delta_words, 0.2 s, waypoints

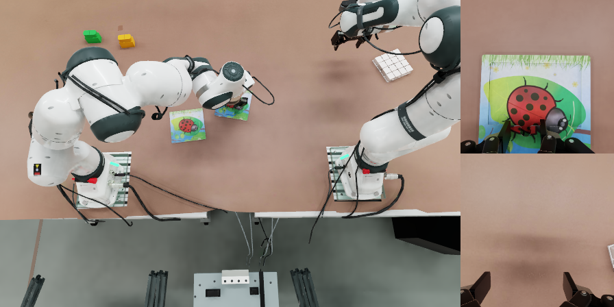R 483 1036 787, 3 100 3, 100 -3 9, 89. L -6 1141 576, -2 99 17, 99 5 -15, 39. Camera 1165, -1 96 30, 100 1 0

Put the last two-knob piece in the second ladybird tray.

R right 4 down 6 away 18 tipnear 2 ccw 1 tipleft 1 L right 9 up 9 away 4 cw 2 tipright 3 close 10
